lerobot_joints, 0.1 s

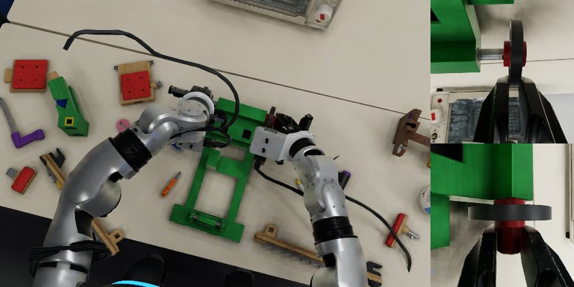R joints -57 -39 42 30 -9 -1 32, 423 -104 24, 64 45 -62, 72 -6 70, 17. L joints -86 26 -57 41 77 -43 -48, 435 50 57, 64 2 -77, 3 100 6, 8. Camera 143 -40 808, 25 6 -97, 23 -97 0
{"right_j1.pos": -56.7, "right_j2.pos": -39.4, "right_j3.pos": 41.6, "right_j4.pos": 29.6, "right_j5.pos": -8.9, "right_j6.pos": -1.0, "right_j7.pos": 31.6, "right_grip.pos": 21, "left_j1.pos": -85.7, "left_j2.pos": 25.6, "left_j3.pos": -56.7, "left_j4.pos": 41.1, "left_j5.pos": 77.1, "left_j6.pos": -43.2, "left_j7.pos": -48.0, "left_grip.pos": 9}

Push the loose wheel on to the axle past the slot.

{"right_j1.pos": -57.0, "right_j2.pos": -38.6, "right_j3.pos": 41.6, "right_j4.pos": 28.9, "right_j5.pos": -8.5, "right_j6.pos": -2.4, "right_j7.pos": 31.8, "right_grip.pos": 0, "left_j1.pos": -85.5, "left_j2.pos": 24.0, "left_j3.pos": -55.7, "left_j4.pos": 39.3, "left_j5.pos": 76.2, "left_j6.pos": -42.3, "left_j7.pos": -45.6, "left_grip.pos": 0}
